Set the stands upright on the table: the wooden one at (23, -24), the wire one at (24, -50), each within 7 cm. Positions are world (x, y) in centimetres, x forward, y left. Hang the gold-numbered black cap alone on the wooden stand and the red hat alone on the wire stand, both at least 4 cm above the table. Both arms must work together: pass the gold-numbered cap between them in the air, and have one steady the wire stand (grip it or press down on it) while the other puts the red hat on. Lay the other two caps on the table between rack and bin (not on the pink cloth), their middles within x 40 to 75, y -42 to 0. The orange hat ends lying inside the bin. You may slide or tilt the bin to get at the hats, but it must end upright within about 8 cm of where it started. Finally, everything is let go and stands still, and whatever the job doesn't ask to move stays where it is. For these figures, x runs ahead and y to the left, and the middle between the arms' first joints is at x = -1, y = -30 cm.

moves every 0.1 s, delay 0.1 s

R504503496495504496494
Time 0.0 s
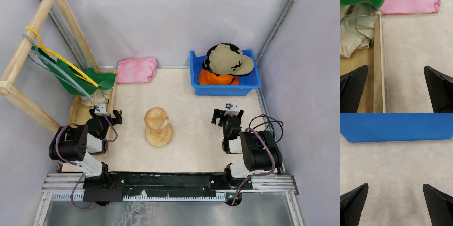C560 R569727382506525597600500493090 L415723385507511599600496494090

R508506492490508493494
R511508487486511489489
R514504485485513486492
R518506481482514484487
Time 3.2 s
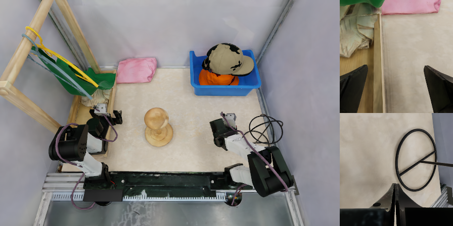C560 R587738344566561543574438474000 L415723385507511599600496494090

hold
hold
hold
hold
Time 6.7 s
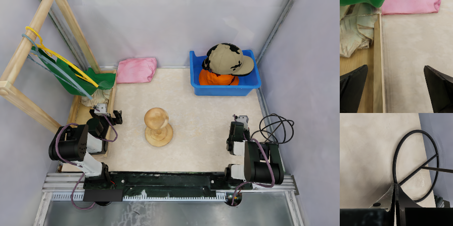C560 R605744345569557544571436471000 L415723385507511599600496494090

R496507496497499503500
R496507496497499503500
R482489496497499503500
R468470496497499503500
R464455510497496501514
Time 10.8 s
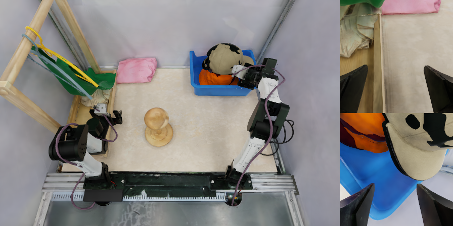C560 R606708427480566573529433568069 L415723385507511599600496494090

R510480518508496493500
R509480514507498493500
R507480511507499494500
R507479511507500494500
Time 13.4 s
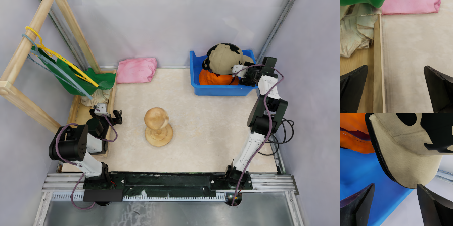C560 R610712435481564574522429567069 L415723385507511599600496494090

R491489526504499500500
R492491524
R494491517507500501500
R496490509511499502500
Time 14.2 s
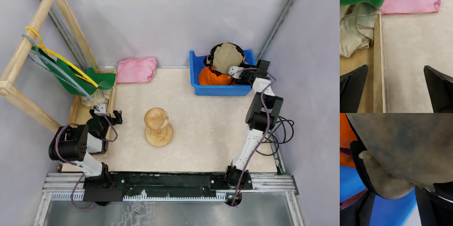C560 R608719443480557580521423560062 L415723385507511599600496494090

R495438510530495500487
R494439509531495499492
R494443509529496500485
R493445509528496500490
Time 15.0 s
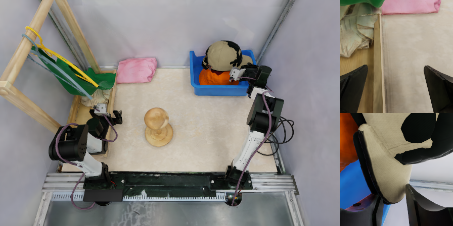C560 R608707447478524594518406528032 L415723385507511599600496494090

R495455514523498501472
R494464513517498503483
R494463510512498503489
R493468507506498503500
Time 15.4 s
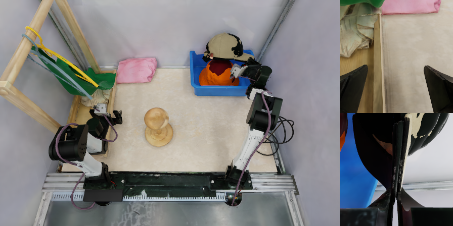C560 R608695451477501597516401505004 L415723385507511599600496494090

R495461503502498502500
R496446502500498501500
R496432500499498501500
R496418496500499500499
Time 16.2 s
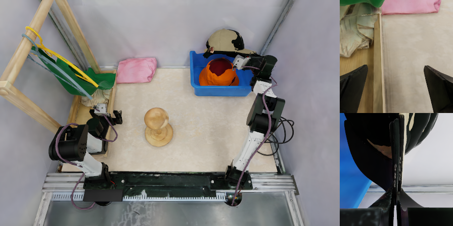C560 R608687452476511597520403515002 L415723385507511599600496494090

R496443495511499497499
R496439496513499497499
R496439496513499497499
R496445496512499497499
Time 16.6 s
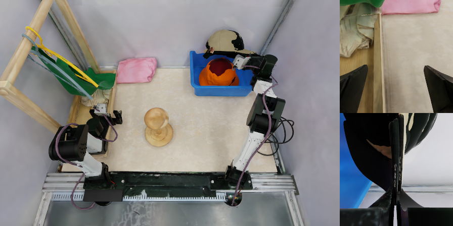C560 R608685452476511596519403516002 L415723385507511599600496494090

R496460496509499498499
R497483499505499499499
R499505502
R500519504497500502499
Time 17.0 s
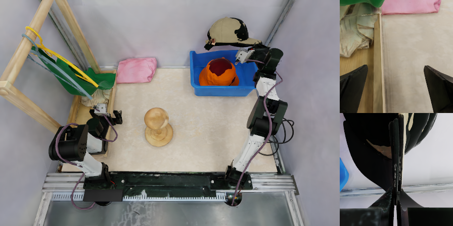C560 R607668450475500597515401504002 L415723385507511599600496494090

R501522504496500503499
R501521504496501502499
R501521504496501502499
R501521504496501502499
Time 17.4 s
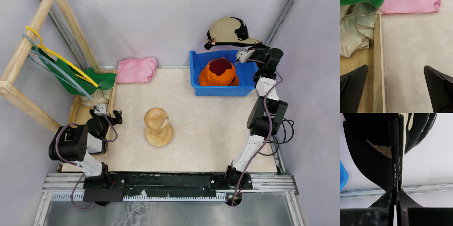C560 R606667450475499597516401503002 L415723385507511599600496494090

R501520504496500501499
R502516502497500501499
R502509501
R501502499
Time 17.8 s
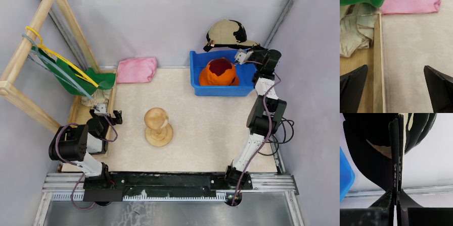C560 R606673451474502597517402506002 L415723385507511599600496494090

R501497499
R501496499
R501496499
R501496499
R501496499
R501496499
R501496499
R501496499
R501497499
R492500487500499500499 L514496504498501496488
R484503475500497501499 L527492509497502492488
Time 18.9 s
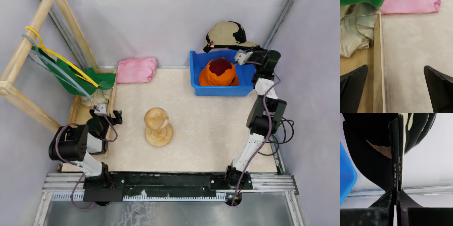C560 R606674451474502597517402507002 L415723385507511599600496494088

R476506463500495501499 L539487513496502488491
R479491469503495500499 L531484515498501489500
R476473468507494499499 L527481514496499487490
R474464466509493499499 L527482511494498485490
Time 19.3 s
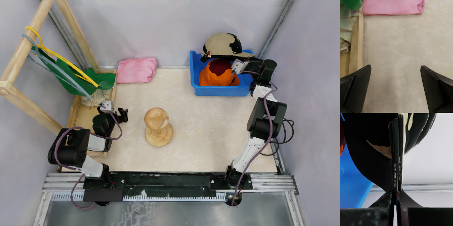C560 R602684443473509596520403515002 L426721387513514598599489488077

R469470458508492500499 L535477512493499483492
R472475466506492500499 L530479510495500486500
R472478467505492501499 L528481507493499486490
R473483466504493501499 L526482503492498485491
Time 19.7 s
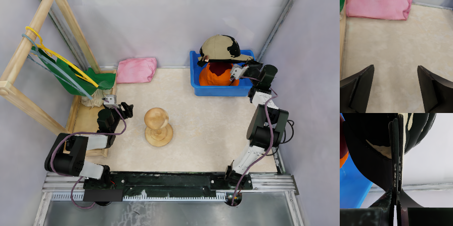C560 R597679432469505595519402511002 L435715389517516597596476487067

R470490459503493502499 L533475503491499484493
R474489468503493501499 L528474504495500486500
R473488468503493501499 L526473501494500486491
R473489467503493501499 L525476497492500486492
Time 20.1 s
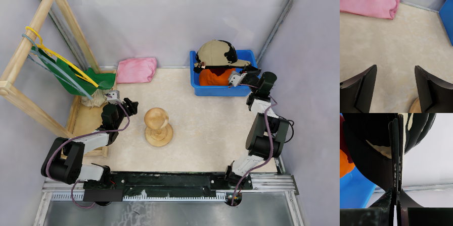C560 R591677422465503593520403511002 L444710389520520596592463488058

R470496459502493502499 L531471495490500484494
R474496468501493502498 L527471497493501487500
R473497470502493501498 L524471495493500487492
R474501469501494501498 L523475491491500487492
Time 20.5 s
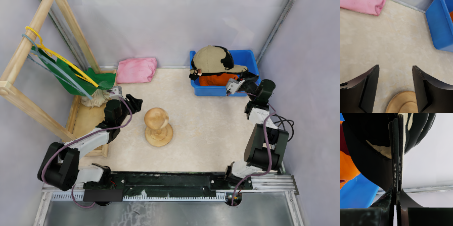C560 R584676412460502592520403510002 L453704388525524594587452489050

R471509462500494501498 L527472488489501486494
R476508470499495501498 L524471491492501488500
R475509473500494501499 L522470490492501487492
R475513474500495501498 L521474486490501488492
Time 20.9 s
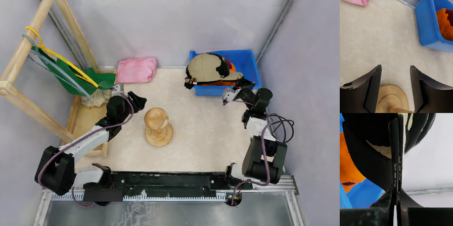C560 R578678402456501590520403510002 L460698385530529591581442492043

R472523469498495501498 L526472482488502487494
R477519475498496501499 L521473486491502489500
R478520481499497499498 L520472485491502488493
R479524484500498498498 L520476482489502489493
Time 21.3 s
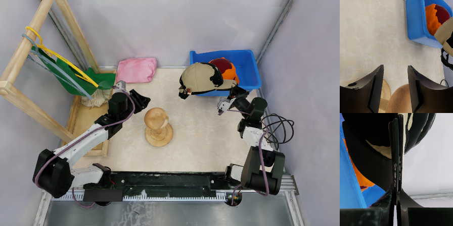C560 R570683393452501588520403512002 L466692381534535587575434496035

R476535483499498497498 L525473478487503488495
R481529487498499497498 L521474482490503490500
R484527494500501494498 L520475481489503490493
R486526499502503492498 L519478480488503490493
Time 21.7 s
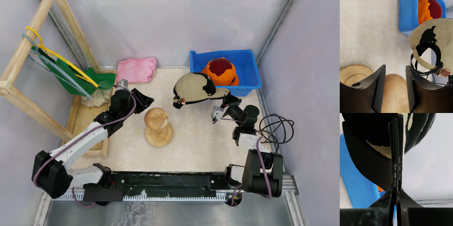C560 R563693388448505586518403517002 L472688377539540583569428502029

R483535500501504490498 L523477476486504489495
R487535501499504492498 L520479480489504491500
R492537503499505492498 L521482479486504491493
R495535505501505491498 L523485477484505492493
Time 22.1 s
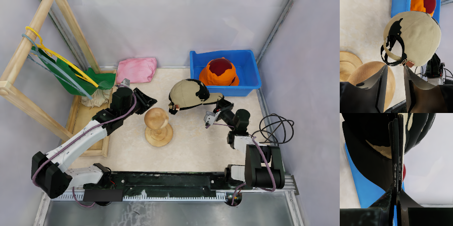C560 R557701387448509585513402518002 L477683372544545578564424507023

R495532506503505492498 L525485476483505492495
R497535502502503493498 L530488473480507492494
R500530499503502494498 L532492470476507492494
R506530490499502494514 L536496469473508493492
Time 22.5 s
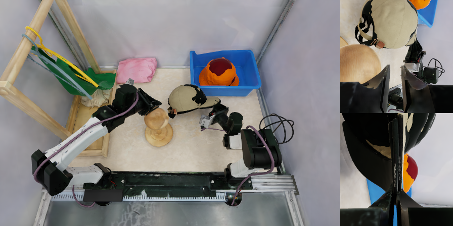C560 R555715388452515586508403521002 L484679366552552568559421516013

R508525482496501493505 L538498467472508493500
R510525476491500492507 L539502467471509495490
R511538471484500490500 L538504467470509496495
R511550471477500489518 L527502475477506497500
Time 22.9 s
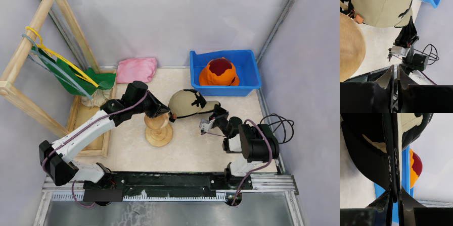C560 R557718384454516588505402520008 L495680359559564549557424531001

R509563471472500489515 L515499482485504497500
R507575472467499489525 L504496488492501498500
R505570475470499491515 L502492492496501498500
R506570476470500491510 L502491494497501498500
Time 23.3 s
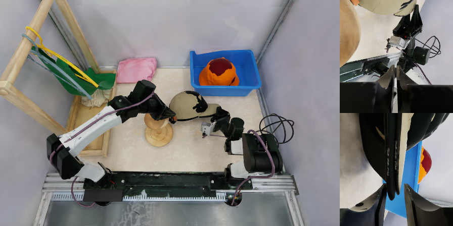C560 R560724380457529585498405531033 L500682355561569538557428540000

R516553475475500492500 L502491495
R523541475479499493500 L502491496
R526532475483499494500 L502493497
R515524479487497496500 L501497498
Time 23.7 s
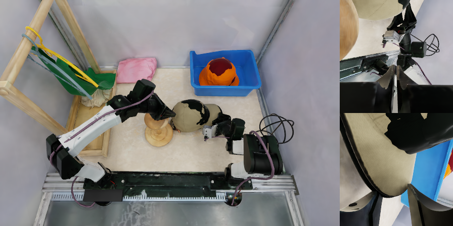C560 R566733376462544581495411545039 L500680354563569536556428541000

R505522480488494498500
R502523480487493499500
R502522480487494500500
R503520481488495500500
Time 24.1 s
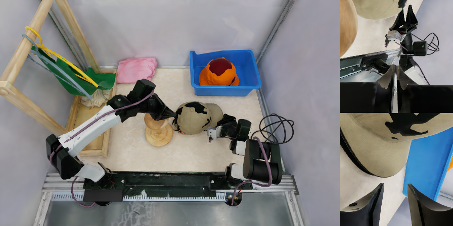C560 R571733374464547581492412547039 L500680353563569535556428541000

R499521481488494501500
R498522481488494501500
R499521482488494501500
R498520482489494502500
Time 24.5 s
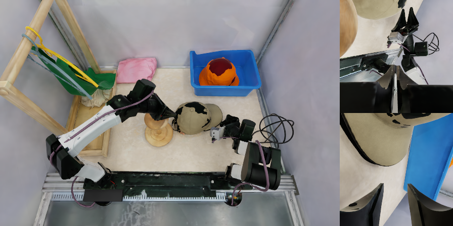C560 R575733372466549580491413549039 L500680353563569535556428541000

R496519484489494502500
R492520484490494503500
R489520486490494503500
R490519486490495503500
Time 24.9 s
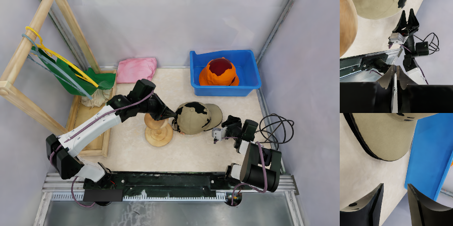C560 R577733371465550579489414550039 L500680353563569535556428541000

R491519486490496503500
R491519486490496503500
R492517488491496503500
R493515490492497503500
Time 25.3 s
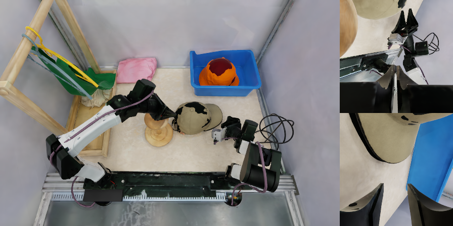C560 R576734370463552577488415551039 L500680353563569535556428541000

R495513491494499503500
R496511493495500502500
R498508495496500502500
R498506495497500501500
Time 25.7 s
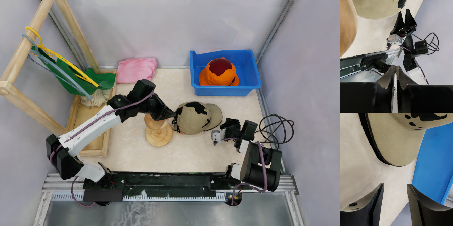C560 R575736369461554575489417554039 L500680353563569535556428541000

R499505497
R500502499
hold
hold
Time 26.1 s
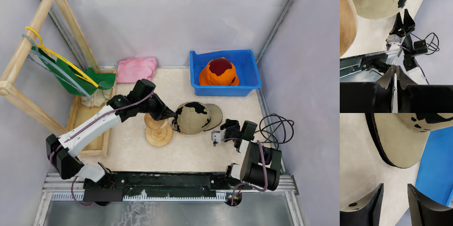C560 R574738368460556573489418557039 L500680353563569535556428541000

hold
hold
R496494497499505499489 L503506514499500502500
R491488495497510499489 L506513527498501505500
R489484492495515498492 L508521539496501507500
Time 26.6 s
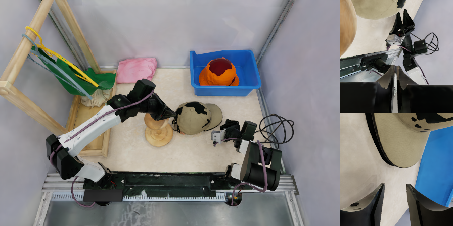C560 R574737368461556574489418556032 L501679354563569535556428541000

R493489492494515499500 L504526532495502508500
R493496488492519502485 L497532530493502509500
R489500485491522504485 L495529528493503508500
R479493485494523504489 L496526535493504507500
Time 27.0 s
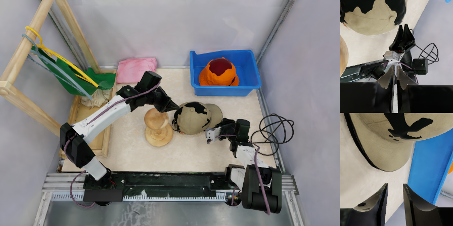C560 R567730367467556576492418556019 L504684366559573535559431542000

R487494488496521504500 L495525528494503506500
R497498491498525504494 L494531525493504507500
R502500494499527504494 L494533523493505506500
R495495495503527504500 L495533530494505505500
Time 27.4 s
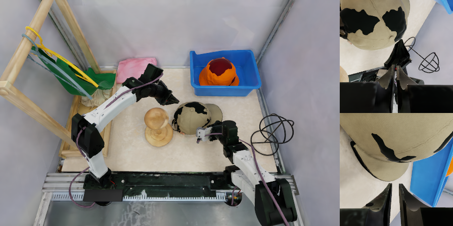C560 R558727364473557578500419559009 L505688377557576533562435543000

R497494497504522504500 L494531524495504505500
R501494501507523504494 L492537521494504505500
R502494505510524505494 L494538518494504505500
R494496506512523506500 L496541524494504504500
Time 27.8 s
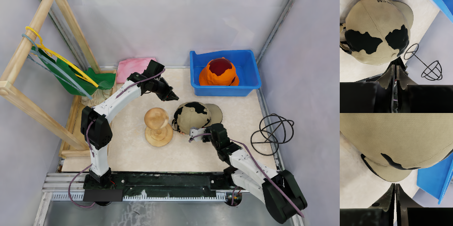C560 R553729361481558579507420560002 L505695385555578531565437544000

R494493505512518506500 L494537519494503504500
R499496508511516506500 L493541518494504504500
R499497511512514507500 L492541517494504504500
R495506512510511505500 L493543520495504503500
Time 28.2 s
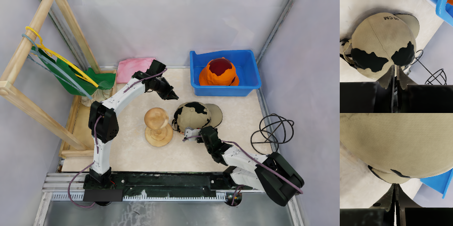C560 R549733361491556583513418556000 L505705393553580528568441544000

R494505508508508505500 L492539515495503503500
R497493509510507506500 L491544513494503503500
R499482510511507507500 L493542514495504502500
R500482508510507506500 L495545518496504501500
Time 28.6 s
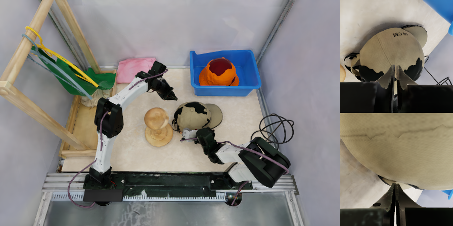C560 R547738362493555583515418555000 L504715398550583524570445545000

R502487505507506504500 L494539514496503501500
R502489504506506503500 L496539508496503501500
R503491503505505503500 L499534503497503500500
R502494502504504502500 L503530502498503499500
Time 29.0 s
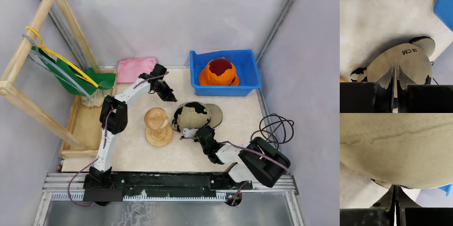C560 R547736363494551586519416551000 L503726402549585522572447545000

R502496501502502501500 L502528500498502500500
L502530496497502500500
L501530493496502501500
L500531492495502501500
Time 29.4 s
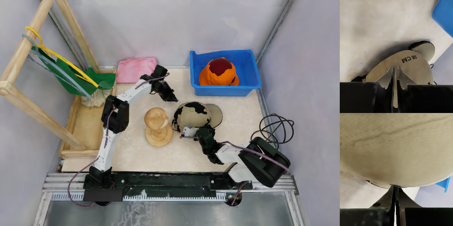C560 R547734364496548588522415548000 L505729405550583524571444543000

L499534489494502502500
L499535487493502502500
L500535486493502502500
R500502499 L500534487494501502500
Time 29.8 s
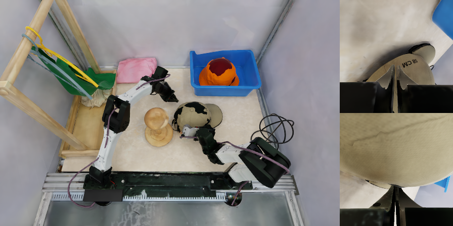C560 R547734364496548588522415547000 L506731405551583524571444542000

R500503499 L499532487494501502500
R500503499 L497529488493501502500
R500502499 L496525489494501502500
R500502499 L495524490494500502500
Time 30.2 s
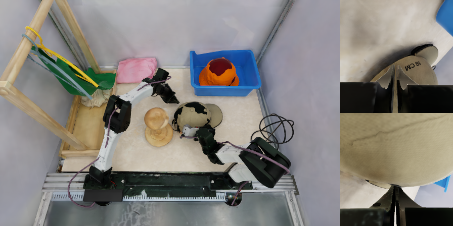C560 R547734364496548588522415547000 L507734405551583524571444542000

R500502500 L496522490494500502500
L495523489493500502500
L495520489493500502500
L496515491495500502500
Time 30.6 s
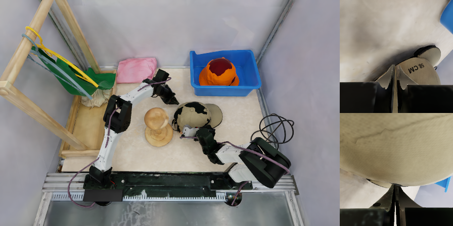C560 R547734363496548587521415548000 L506737404550583523572445543000

L498508494496500501500
L499500497
L500497499
L500498499
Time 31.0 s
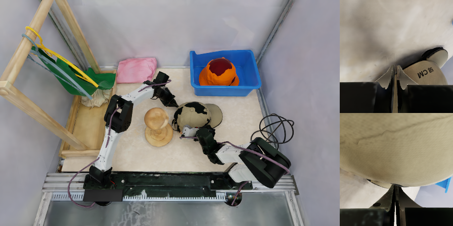C560 R547734363496549587521415548000 L505740402549585520572447544000

L500497500
L500497501
L501497502
L501497503
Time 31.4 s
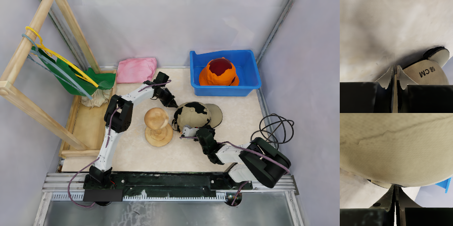C560 R547734363495549587521415549000 L505740401549585518573448545000

L501496503
L501496503
L501497503
L501498502
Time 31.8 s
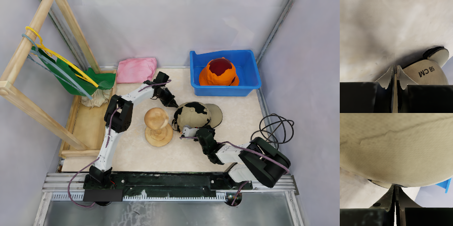C560 R547735363496549587521415549000 L505740401549585518573448545000

L501498501
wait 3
R496497503 L504501496
R493496506 L508501492
R491494507 L511501490
